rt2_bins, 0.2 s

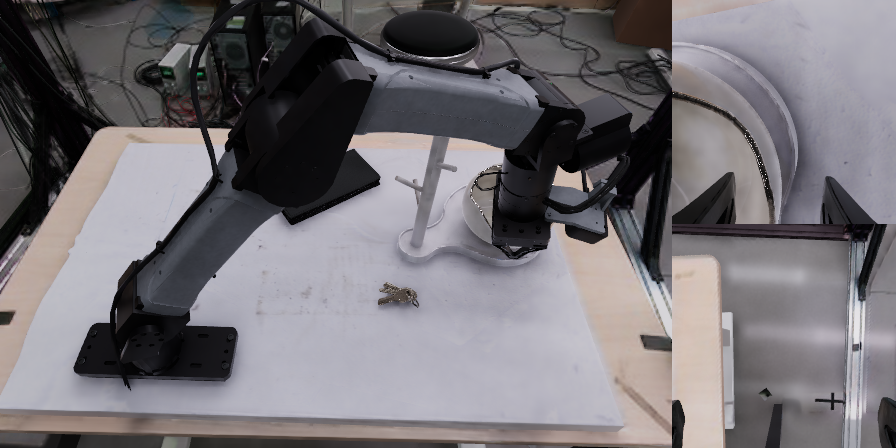R 273 -446 318, 47 0 -88, -2 -100 -1, 98. L 162 -87 71, 12 -25 -96, -97 19 -17, 45. Camera -223 165 563, 63 1 -77, 3 -100 1

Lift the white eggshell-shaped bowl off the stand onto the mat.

0 128 128 128 128 128 128 0 128 128 128 128 128 128 138
